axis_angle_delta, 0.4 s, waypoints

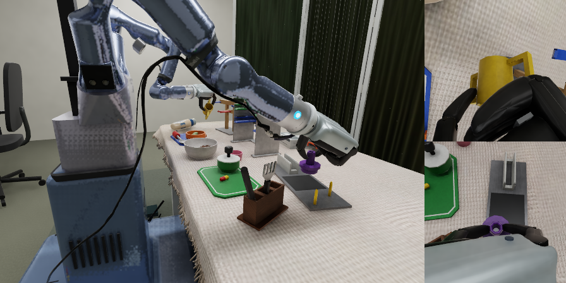R 460 -368 106, 7 60 -79, 100 -9 3, 17, tips -11 77 130, -9 119 136, -16 85 83, -34 84 78, -53 89 76. L 407 348 131, 34 21 -92, 86 33 39, 44, tips 21 63 129, 24 128 136, 23 85 77, 39 86 69, 57 92 62. Camera 102 -782 286, 27 92 -28, 96 -28 0

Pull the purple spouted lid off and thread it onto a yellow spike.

right position: -0.4 -3.5 -1.3; rotation: -0.38 0.50 0.78 4.1; gripper: 0.0; thumb: 0.0 0.0 0.0; index: 0.0 -0.1 0.0
left position: 0.4 1.4 -0.2; rotation: 0.60 -0.79 0.16 6.0; gripper: 2.1; thumb: 0.0 0.0 0.0; index: 0.0 0.0 0.0
